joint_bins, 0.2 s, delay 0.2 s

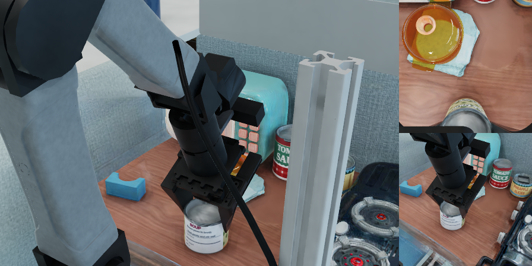R joints 4 81 38 -22 0 0, 261 19 43, 42 4 -91, 7 -100 -1, 63. Camera -224 -315 511, 71 51 -48, 58 -81 0

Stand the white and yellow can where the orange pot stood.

120 139 145 123 132 136 181
